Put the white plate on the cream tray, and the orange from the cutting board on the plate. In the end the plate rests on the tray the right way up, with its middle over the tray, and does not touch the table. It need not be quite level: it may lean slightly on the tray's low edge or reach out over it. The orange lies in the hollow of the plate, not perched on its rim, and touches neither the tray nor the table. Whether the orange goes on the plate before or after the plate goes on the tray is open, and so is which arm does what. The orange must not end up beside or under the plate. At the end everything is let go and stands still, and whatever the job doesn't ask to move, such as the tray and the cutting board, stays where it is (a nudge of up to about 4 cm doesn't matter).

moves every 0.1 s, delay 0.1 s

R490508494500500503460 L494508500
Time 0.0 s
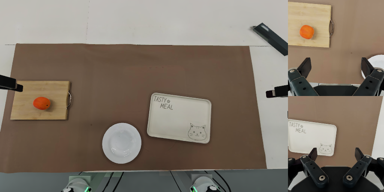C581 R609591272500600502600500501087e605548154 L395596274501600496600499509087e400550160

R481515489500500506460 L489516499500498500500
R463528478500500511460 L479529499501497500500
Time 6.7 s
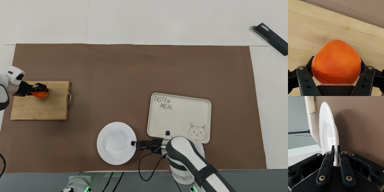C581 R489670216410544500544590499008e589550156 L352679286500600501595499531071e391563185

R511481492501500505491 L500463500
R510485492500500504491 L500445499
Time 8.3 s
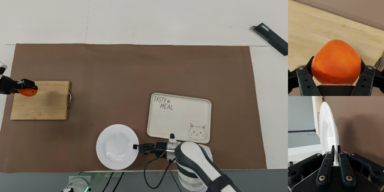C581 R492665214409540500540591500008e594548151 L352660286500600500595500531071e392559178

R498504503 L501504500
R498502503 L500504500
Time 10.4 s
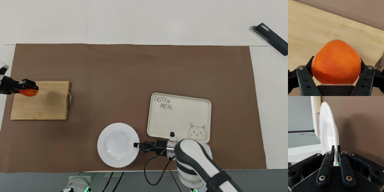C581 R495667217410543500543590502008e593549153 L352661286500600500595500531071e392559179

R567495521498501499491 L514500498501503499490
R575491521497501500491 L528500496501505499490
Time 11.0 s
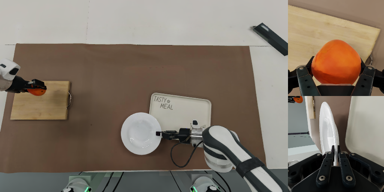C581 R528668232412547501547588502008e601548153 L367663287500600500598500522071e395558177

R574488519497501500491 L575494473502513500490
R573488522497501500491 L574494472502512500490
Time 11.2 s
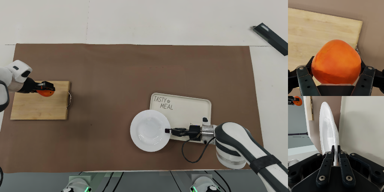C581 R541668235413549501549587502008e604548153 L378663286501600501599499515071e398556174

R572489526497501500491 L573494473502512500490
R571491528496500499491 L572495473502512500490
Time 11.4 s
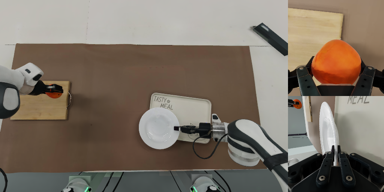C581 R553666239413550502550587503008e606548154 L390662284501600501600499508071e400554171

R567495528496500499491 L571496474502512500490
R563499527496500499491 L571496475502511500490
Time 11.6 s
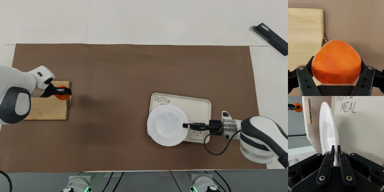C581 R564665243414551502551586503008e608549156 L401662281502600502600498501071e402553168

R552505523496500500491 L570496475502511500490
R543509519495499500491 L570496476502511500490
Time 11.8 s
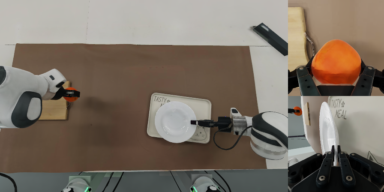C581 R573665248415552503552585502008e609550159 L413662279502600502600498495071e404553166

R527517513496499500491 L569496476502512500490
R515524508497498501491 L568496477502512500490
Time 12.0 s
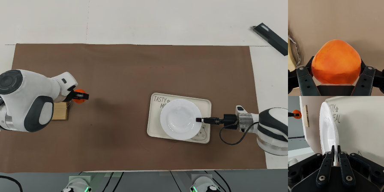C581 R579666250415552503553585500008e609551163 L424662277503600503599498488071e405552165

R505526503498498501491 L568497477502512500490
R501524500498498502491 L567497478502512500490
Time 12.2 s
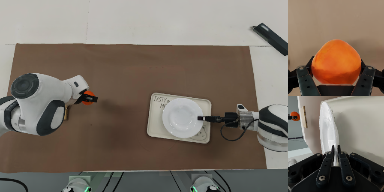C581 R581671251415553502553585500008e609552167 L435662275503600503598497481071e407552165

R499519500499499502491 L567497478502511500490
R498515502 L567497480502511500490
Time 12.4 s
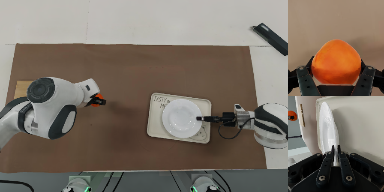C581 R581675250416554500554584500009e609553170 L446662273504600504597497475071e409552164

R497508503500500503491 L568498481502511500490
R497507503 L569499484502512500490
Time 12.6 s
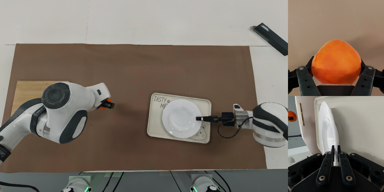C581 R581675250415553500553585500009e609554171 L457662270505600505595497469071e411552164

R497507503 L570500487502512500490
R497507502 L571501489502512500490
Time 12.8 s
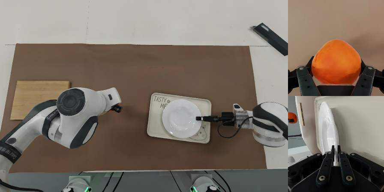C581 R581675250415553500553585501009e609554171 L467661267505600505593497462071e413553164

R497509502499501502514 L572502491502512500490
R497510502499501502507 L573502491501511500490
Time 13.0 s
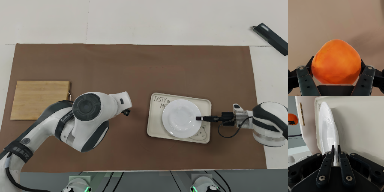C581 R581675250415553500553585501009e609554172 L478661265506600506590498456071e415554165

R498512502499501498523 L573502491501511500490
R498511503500501494514 L573502491501511500490
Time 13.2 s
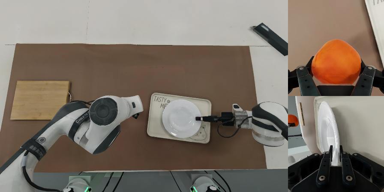C581 R582677250415553499553585500017e609554173 L489662263507600507587498450071e418555168

R497508504500501491514 L573501491501512501490
R496506503500501489507 L573501490500512501490
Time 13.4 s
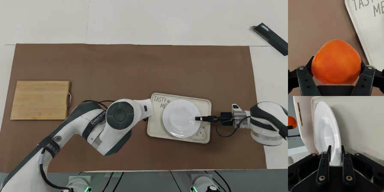C581 R582679251417556500556583500031e608555173 L500662262507599508583498445071e422557170

R495502500499501492500 L573501490500512501490
R495498497499501495500 L573500490499511501490
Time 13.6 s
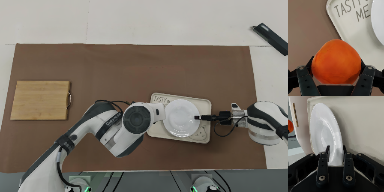C581 R582681252419559500559581501031e608555173 L508662260508599508580499440071e424559172

R505493494498501497500 L573500490500511501490
R515490493498501498500 L574500490500511501490
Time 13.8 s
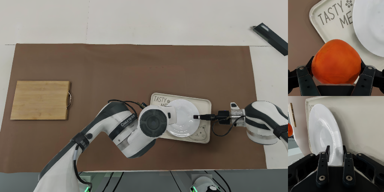C581 R581681253420560500560580501031e607555173 L522662258509599508575499434071e430563176

R523488493498501498500 L575500490500511501490
R529485493 L575500490499511501490
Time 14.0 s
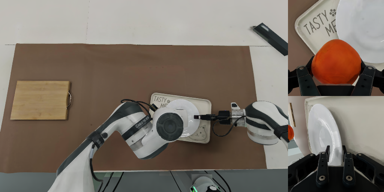C581 R584681252421561501561579501031e608554173 L533662256509599509571500429071e435567178

R531477493498501498500 L574502491499511500490
R532471494498501497500 L573503492500511500490
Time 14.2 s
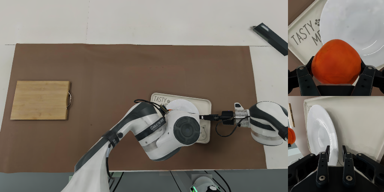C581 R588680252421562501562579501031e609554172 L543663254509599508566500425071e441573181

R537456494498501494500 L560511495500510500490
R542444494498501492500 L548517497499508500490
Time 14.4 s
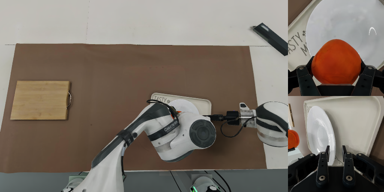C581 R594676252423564501564577501031e610553169 L553664252510599509563501422070e446579182

R544436493498501492500 L530526500499506500490
R544434493498501492500 L516531503499504501490
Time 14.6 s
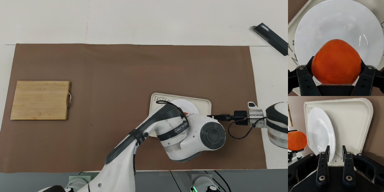C581 R601668253426567500567574501031e612551164 L559668251510599508561500420070e451584184

R536447492498501493500 L506528504499503501490
R527460492498501494500 L503523504
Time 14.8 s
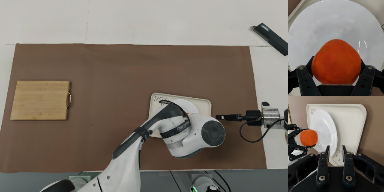C581 R608659253428570501570572502031e613550159 L560674251509599507560500420070e453588185

R514478492497501496500 L503517503
R505490492497501498500 L503514503
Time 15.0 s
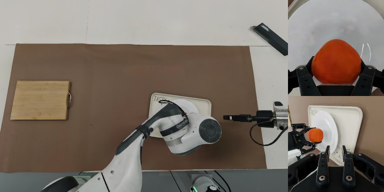C581 R611654253430571502571570502031e613549156 L560678252509599507560500420071e453589186

R501497493497501499500 L502507502
R500499493497500499500 L502503502
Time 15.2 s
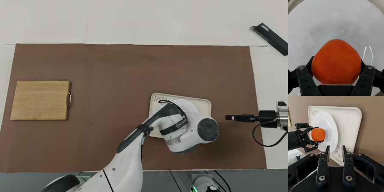C581 R611654253430571502572570502031e613549155 L561680252509599507560500420071e454590186

R500499493497500499500 L501499502
R500499493497500499500 L501497501
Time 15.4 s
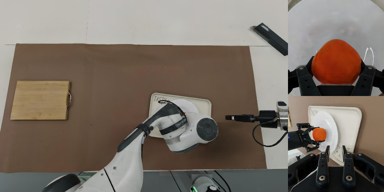C581 R611654252430572501572570502031e613549155 L561681252509599507560500420071e454591186

R500498494 L501497501501502499518
R499497496 L501496501501502499518
